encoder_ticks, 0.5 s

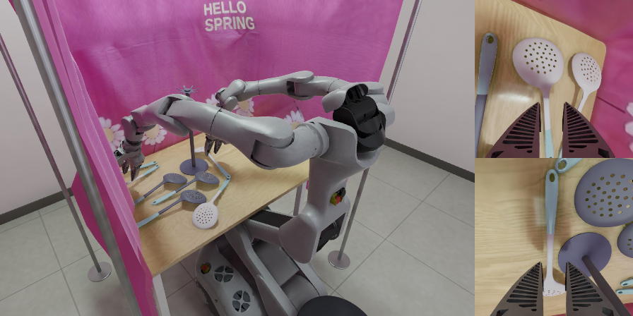R joints 1 -16 -98 -60 -31 35 57, 661 -7 71, 32 8 -94, 3 100 9, 43. L joints -19 27 151 -49 120 -15 37, 740 391 75, 38 9 -92, 88 26 40, 43. Camera -391 696 897, 63 -53 -57, -64 -77 0
2058,1869,934,1370,1698,2443,2694,43,1832,2351,3767,1488,3410,1873,2467,43

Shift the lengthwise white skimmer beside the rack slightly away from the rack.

2060,1874,936,1389,1709,2448,2704,44,1832,2351,3767,1488,3410,1873,2467,44
